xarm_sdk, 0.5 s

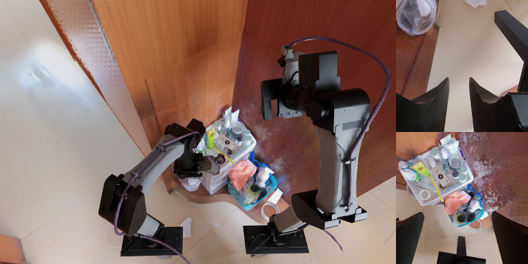R 276 -180 665, 75 13 -65, 17 -99 0, 87. L 202 112 375, -8 -14 -99, -99 14 6, 25. Camera -146 43 1160, 57 1 -82, -1 -100 -2
right.set_servo_cartesian([276.3, -179.7, 665.2, 180.0, -49.8, 9.7])
right.set_gripper_position(850)
left.set_servo_cartesian([202.5, 111.6, 375.2, 176.5, -8.5, -97.6])
left.set_gripper_position(243)

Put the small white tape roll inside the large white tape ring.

right.set_servo_cartesian([275.3, -180.1, 671.1, 180.0, -51.3, 9.9])
left.set_servo_cartesian([251.6, 42.2, 371.7, 180.3, -8.9, -124.3])
left.set_gripper_position(206)
